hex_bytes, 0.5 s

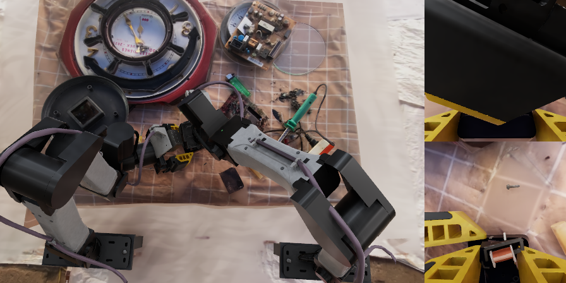R -50 781 239, -37 88 30, 92 29 28, 27. L -72 800 213, 86 38 35, 38 -1 -93, 56. Camera 814, 0 96 26, 100 0 0

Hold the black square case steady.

7FE7FB7FC800800800C21801801804800800800733
